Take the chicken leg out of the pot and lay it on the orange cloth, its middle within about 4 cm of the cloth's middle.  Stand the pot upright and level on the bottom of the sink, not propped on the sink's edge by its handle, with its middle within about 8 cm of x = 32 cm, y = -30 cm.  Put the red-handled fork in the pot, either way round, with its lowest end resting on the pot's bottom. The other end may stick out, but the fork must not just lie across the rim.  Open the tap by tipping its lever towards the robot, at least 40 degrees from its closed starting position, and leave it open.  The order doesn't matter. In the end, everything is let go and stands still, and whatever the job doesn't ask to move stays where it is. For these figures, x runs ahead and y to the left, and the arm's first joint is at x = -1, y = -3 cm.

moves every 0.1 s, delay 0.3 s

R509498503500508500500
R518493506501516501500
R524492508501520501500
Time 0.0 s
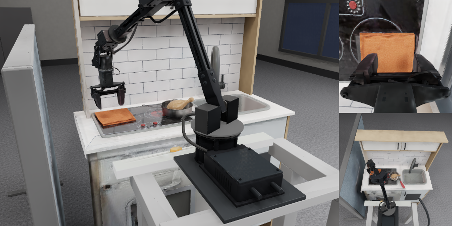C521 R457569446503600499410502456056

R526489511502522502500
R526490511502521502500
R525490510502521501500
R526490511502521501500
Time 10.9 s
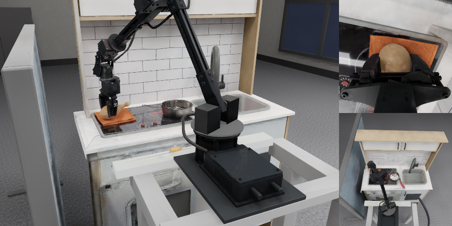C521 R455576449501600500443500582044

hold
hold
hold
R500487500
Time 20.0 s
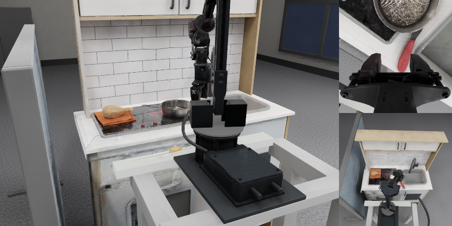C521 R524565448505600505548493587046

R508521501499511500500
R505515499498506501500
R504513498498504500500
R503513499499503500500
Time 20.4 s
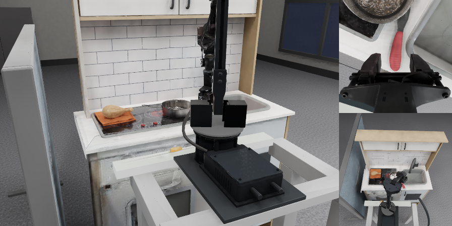C521 R530570450505600507562491578046

R503513497
R502509497
R503509497
R502510498
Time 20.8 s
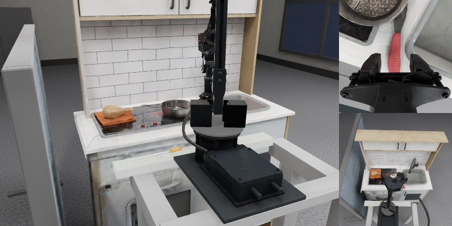C521 R530575451505600507565491576046

R503510498
R503510498
R502507498
R502504497
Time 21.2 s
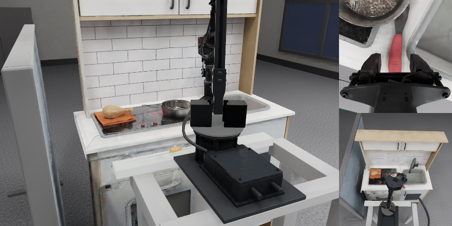C521 R530577450505600507565492576046

R502503498
R503503498
R502502499
R502503498
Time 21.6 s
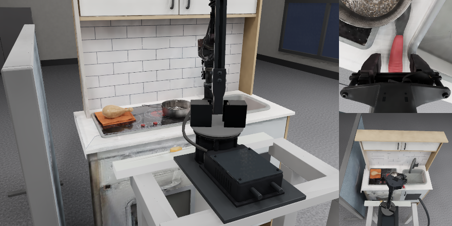C521 R530579450505600506565492576046

R502502499
hold
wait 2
R500501500500501500460
R500500500500501500460
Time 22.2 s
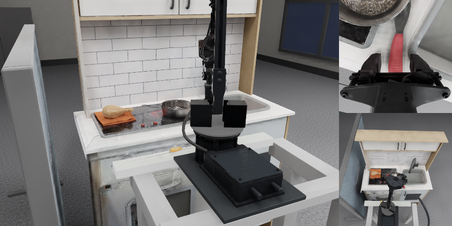C521 R531579450505600505565492575046

R500500500500500500469
R500500500500500500479
R500500500500500500479
R500500500500500500479
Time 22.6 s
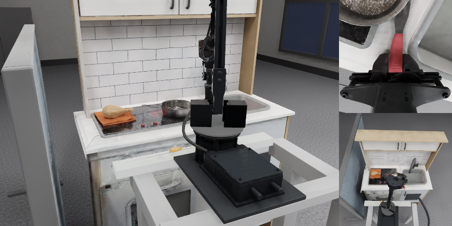C521 R531580450505600505566493575022

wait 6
R502497504499506498490
R505495507497513496490
R505490509496510498490
R503486511498506500490
R500479510500500505490
R500473507500495510490
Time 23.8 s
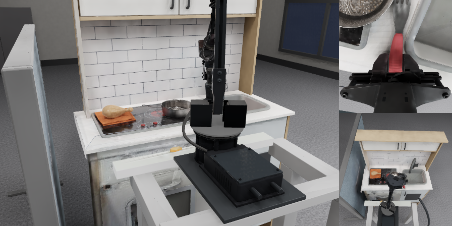C521 R533579450508600501574493567022

R499474506500489509490
R498476506502485507490
R492481506501483506490
R489484506501483505490
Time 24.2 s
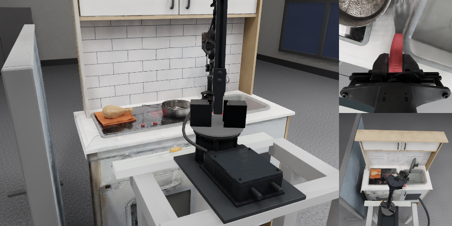C521 R533573452501600496571502570022

R484488507501482506490
R480491507501481506490
R477494508502481506490
R474496508501480507490
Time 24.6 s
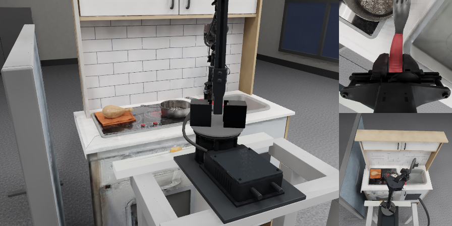C521 R531568453494600494553508585022

R474497506501480507490
R474498507501480507490
R474498506501480507490
R473498507502480507490
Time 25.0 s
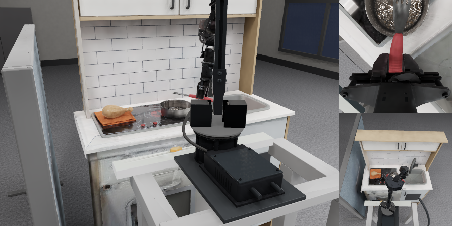C521 R523565455487599494528509596022

R474498506502480507490
R475498506502481507490
R482498504501488505490
R484499504501490504490
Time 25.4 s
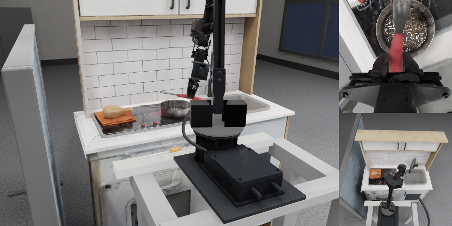C521 R515566457480598492499508600022

R485500503501488505490
R485500503501488505490
R488499503501492504490
R491501501501493504490
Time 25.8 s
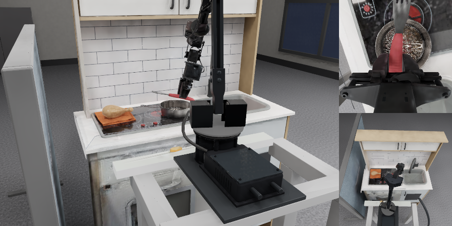C521 R509566459476597489481506598022

R492502502502492504490
R493504502502491504490
R493505502502491504490
R493504502501493503490
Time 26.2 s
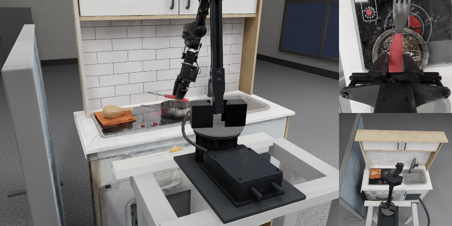C521 R506567459473595488469504595022

R495501502501496502490
R495499502
R495497502
R495498503
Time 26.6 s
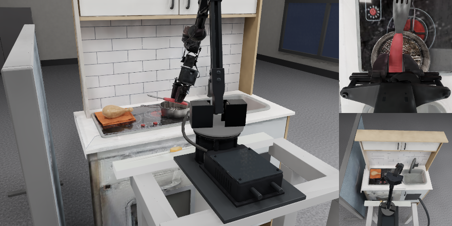C521 R505569459471594485460502592022

R495498503
R496498503
R497498502
R498499501
hold
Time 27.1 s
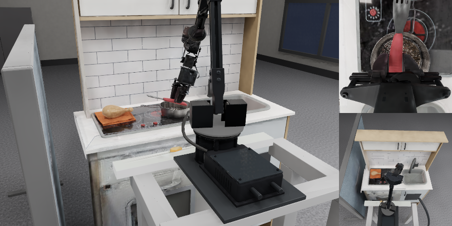C521 R505569459470594485459502591022

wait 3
R499504500
R499507500
R500509498
R500507497
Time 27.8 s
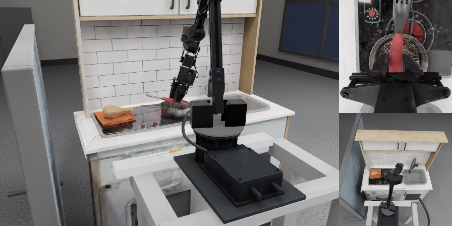C521 R504569459470594486459501591022

R500506497
R500508497
R500509497
R500509496
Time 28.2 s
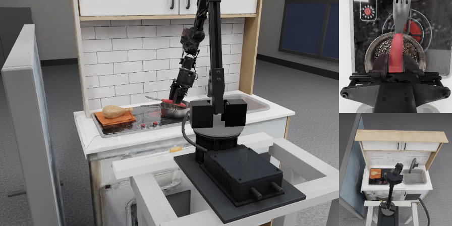C521 R504571460470594487459499591022

R500506495
R501504495
R501503496
R500502496
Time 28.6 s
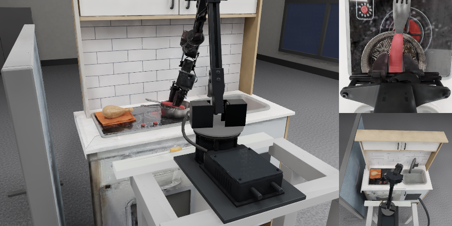C521 R503573461470595488459498591022

R500503496
R500503496
R501501498
hold
R500501498
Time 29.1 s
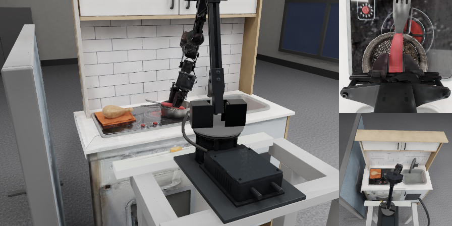C521 R503574460470594487458499591022

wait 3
R500500500500500500514
R500500500500500500511
R500500500500500500508
hold
hold
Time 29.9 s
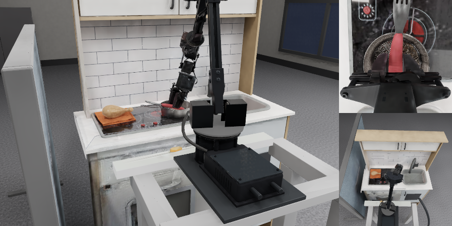C521 R503574460470594487459499591028

hold
R502491500503498498500
R502482499505495496500
R507481495508491494500
R512482492511489493500
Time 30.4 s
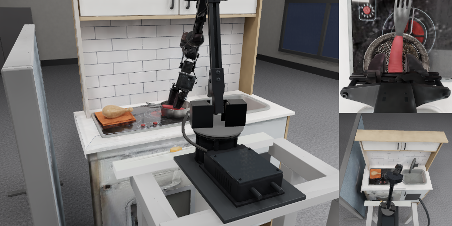C521 R503574459470594487458500591032

R518488488511489492500
R521493486510489492500
R514496491506494495500
R511502494507493494500
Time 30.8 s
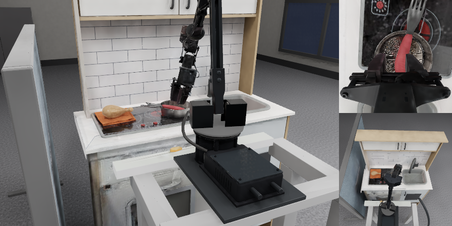C521 R507569457479597493447495585032

R513508494508491492500
R510505495505494494500
R505505499504496497500
R502507501504497498500
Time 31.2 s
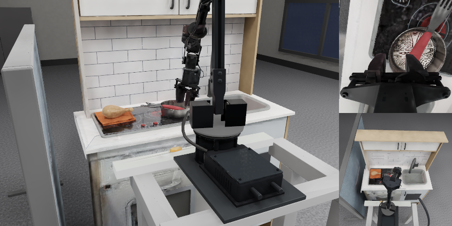C521 R512570452489599501436492576032

R502508500502497497500
R503506499501497497500
R501505500
R500507500
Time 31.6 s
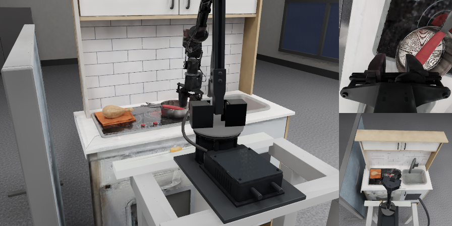C521 R514573452493600506432490573032

R501508500
R501508499
R501505500
R500502500
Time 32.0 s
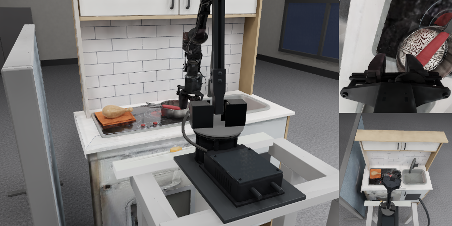C521 R514575452494600508431490572032

hold
hold
R501500500500500500468
R501500500500500500468
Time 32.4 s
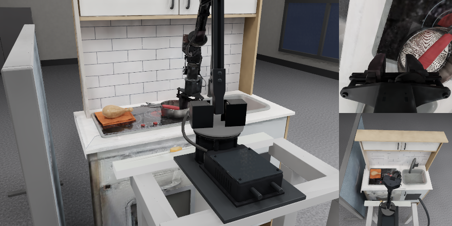C521 R514576452494600507431491571032

R501500500500500500483
hold
hold
hold
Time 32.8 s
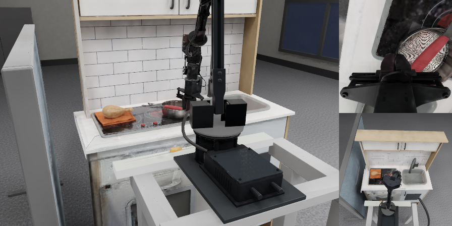C521 R514576452494600507430491571005

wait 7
R502491501500498500496
R505481503500496500496
R517484511500494500496
R528491519502493500496
R530493521503497500496
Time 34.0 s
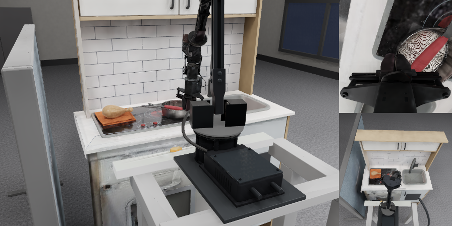C521 R514576451494600505428492569005

R532496516501498500496
R535499516501495500496
R535499515501497500496
R535498513501497500496
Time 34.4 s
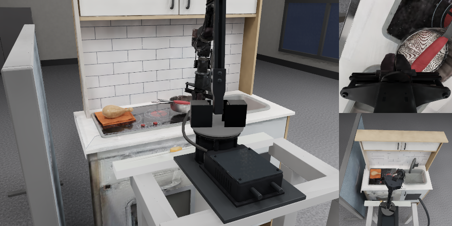C521 R523572456494600505420492559005

R537498513501496500496
R536498512501497500496
R537498513501497501496
R537497515501495501496
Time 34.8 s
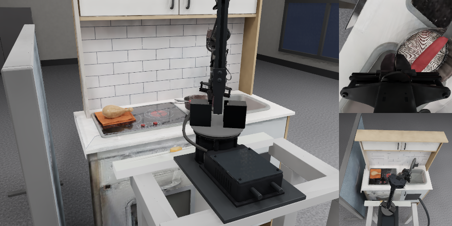C521 R535573460494600504413493550005

R535498514501496500496
R532498518501496500496
R530497524501494500496
R526498522501496500496
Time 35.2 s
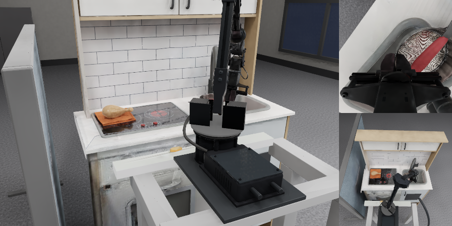C521 R549573465493600503409492541005

R521499524500496500496
R521499530501494500496
R517500526501495499496
R511512515
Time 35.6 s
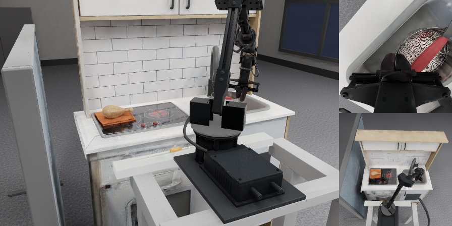C521 R558573473492600503406491532005

R507523509500499500496
R505527505
R505526504
R504517503
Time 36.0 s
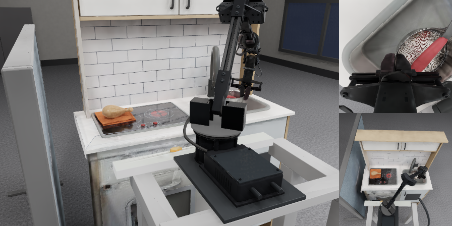C521 R562576481491600501404491526005

R503514502
R503511502
R503510501
R503508502
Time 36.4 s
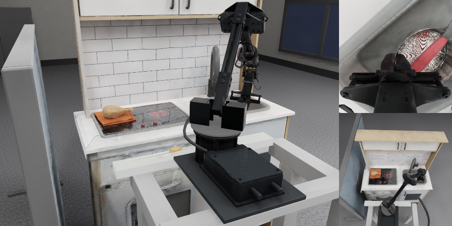C521 R563587481491600500403491525005

R503504502
R503504503
R503504503
R503504503
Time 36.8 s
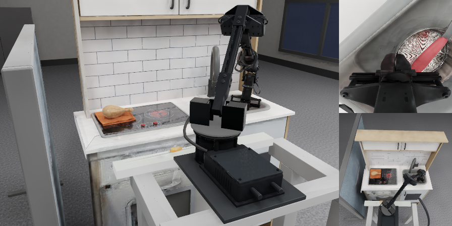C521 R563590481492600501403492524005

R503505503
R502505502
R502504501
R502503501
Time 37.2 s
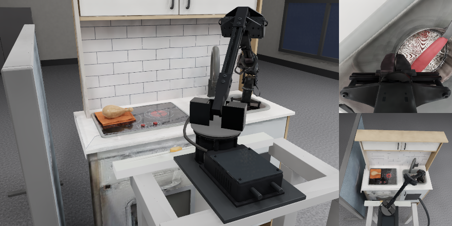C521 R563592482492600501403492524005

R502503501
R502503501
R502502501
R502503500
R501502500
R501503499
hold
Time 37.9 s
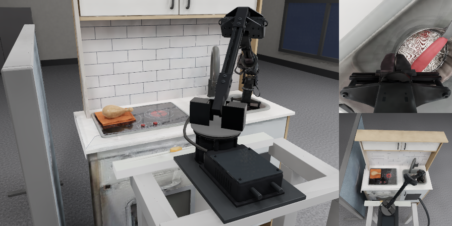C521 R564592482492600502403491524005

hold
R500501500500501500532
R500502499500501500532
R500499500500500500523
R501493502501500499505
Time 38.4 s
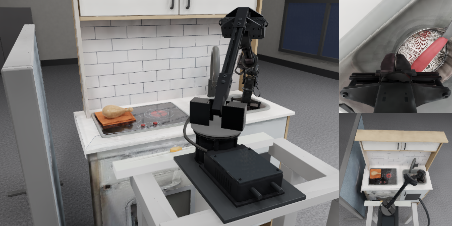C521 R564593482491600502403491524009

R501494502
R500496501
R500498501
R501486500
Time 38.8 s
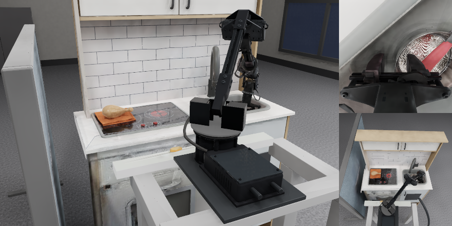C521 R563595481491600501404491525036

R500474500
R501466502503505502500
R500465502505509504500
R499467504507513506500
R497469505507515508500
R495472509507515509500
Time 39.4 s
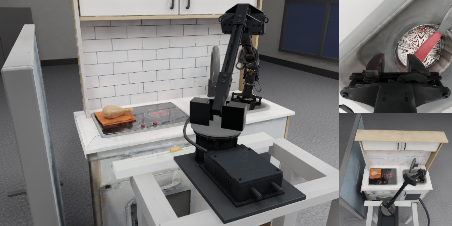C521 R564586483491600505405490528036

R494474511507515510500
R491476517507515510500
R490478520506515510500
R489477523507514510500
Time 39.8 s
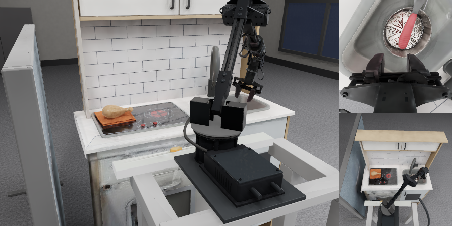C521 R563575486483597517415477547036

R487477524507513511500
R486478524506512512500
R486481523505512513500
R483485525504509510500
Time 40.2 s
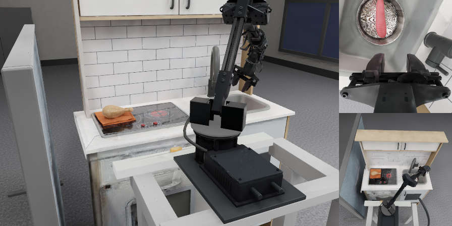C521 R560567493475592531433461563036

R482491526502506509500
R479499528501502506500
R480503529
R484511520
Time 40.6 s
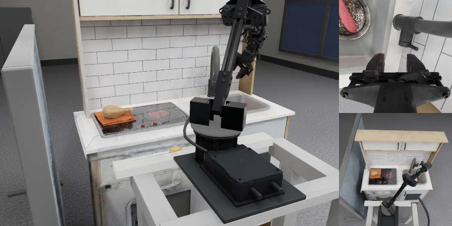C521 R558557503470585544452447570036

R486519512499497500500
R491521505
R495519502
R497516499
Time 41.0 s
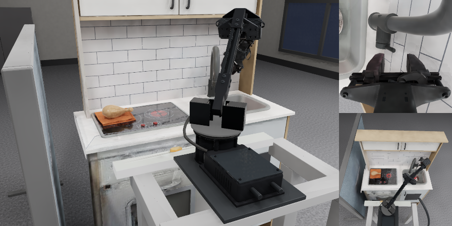C521 R552558513467582546456443570036

R497517496
R499513489
R502504485
R505505482
